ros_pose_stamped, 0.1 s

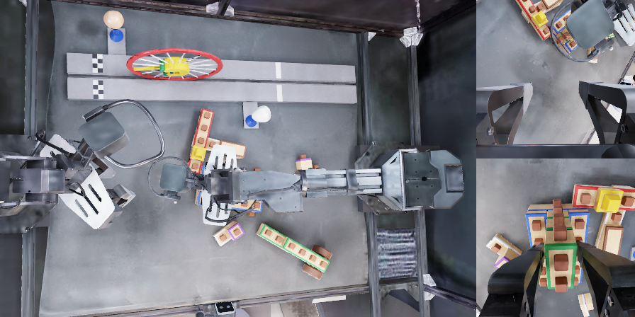R -12 45 117, 1 1 -100, 99 -16 0, 31. L -5 231 249, -1 -58 -81, -72 -56 41, 49. Camera -4 197 870, 7 -27 -96, -2 -96 27
right_pose: {position: {x: -0.0118, y: 0.0452, z: 0.1173}, orientation: {x: -0.761, y: -0.649, z: -0.004, w: 0.000}}
right_gripper: {position: 0.0308}
left_pose: {position: {x: -0.0050, y: 0.2308, z: 0.2486}, orientation: {x: 0.877, y: -0.370, z: 0.116, w: 0.284}}
left_gripper: {position: 0.0492}

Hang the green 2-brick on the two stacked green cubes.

right_pose: {position: {x: -0.0117, y: 0.0431, z: 0.1059}, orientation: {x: -0.760, y: -0.649, z: 0.004, w: -0.008}}
right_gripper: {position: 0.0000}
left_pose: {position: {x: -0.0048, y: 0.2307, z: 0.2488}, orientation: {x: 0.877, y: -0.370, z: 0.116, w: 0.284}}
left_gripper: {position: 0.0496}
